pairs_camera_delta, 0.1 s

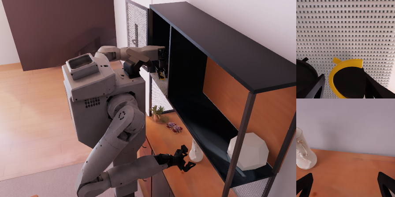R 257 378 1604, 84 8 53, 43 51 -75, 89. L 114 -169 2073, 0 84 54, -96 15 -23, 53. Base. Head 17 58. Camera 1521, 0 -83 -56

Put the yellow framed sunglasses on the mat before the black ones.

R: grip=-1 | L: position x=-1 y=-10 z=-7 rotation rx=+0.0 ry=-0.2 rz=+0.5 grip=+1 | base forward=+0 left=+0 turn_left=+0.0
